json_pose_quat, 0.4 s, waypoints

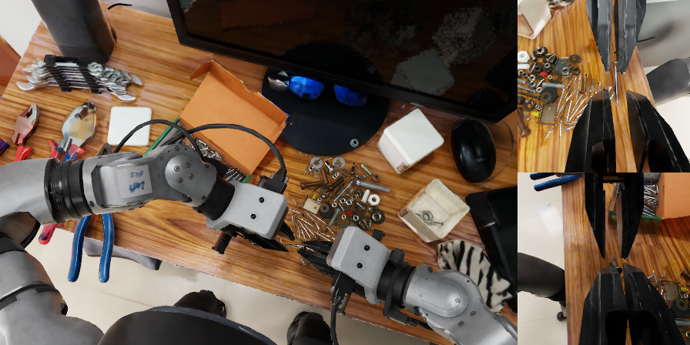R 191 -45 97, 14 86 -50, 99 -17 -2, 5. L 194 -14 89, -15 -81 -56, -99 17 2, 12. Camera 110 -4 669, 27 8 -96, 28 -96 0
{"right": {"position": [0.191, -0.045, 0.097], "rotation": [0.329, -0.663, -0.555, -0.379], "gripper": 0.005}, "left": {"position": [0.194, -0.014, 0.089], "rotation": [0.363, 0.574, -0.672, 0.295], "gripper": 0.012}}

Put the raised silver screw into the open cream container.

{"right": {"position": [0.199, -0.079, 0.108], "rotation": [0.305, -0.680, -0.570, -0.346], "gripper": 0.000}, "left": {"position": [0.204, 0.000, 0.082], "rotation": [0.337, 0.528, -0.735, 0.260]}}
